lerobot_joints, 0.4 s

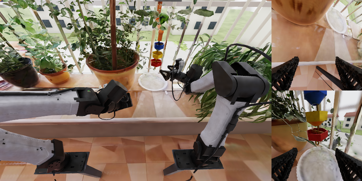R joints -6 111 50 63 -50 6, 480 -232 189, 73 69 0, 68 -73 -8, 93. L joints -58 79 50 -22 -23 -61, 243 43 134, 62 -28 -73, 3 -92 39, 90. Camera -89 -15 568, 70 -2 -72, -2 -100 1
{"right_j1.pos": -6.1, "right_j2.pos": 110.9, "right_j3.pos": 49.7, "right_j4.pos": 62.6, "right_j5.pos": -49.8, "right_j6.pos": 6.0, "right_grip.pos": 99, "left_j1.pos": -57.8, "left_j2.pos": 78.9, "left_j3.pos": 49.5, "left_j4.pos": -22.2, "left_j5.pos": -22.6, "left_j6.pos": -60.6, "left_grip.pos": 95}

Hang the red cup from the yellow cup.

{"right_j1.pos": 5.8, "right_j2.pos": 89.9, "right_j3.pos": 35.0, "right_j4.pos": 47.4, "right_j5.pos": -15.4, "right_j6.pos": -1.3, "right_grip.pos": 100, "left_j1.pos": -57.8, "left_j2.pos": 78.9, "left_j3.pos": 49.5, "left_j4.pos": -22.2, "left_j5.pos": -22.6, "left_j6.pos": -60.6, "left_grip.pos": 95}
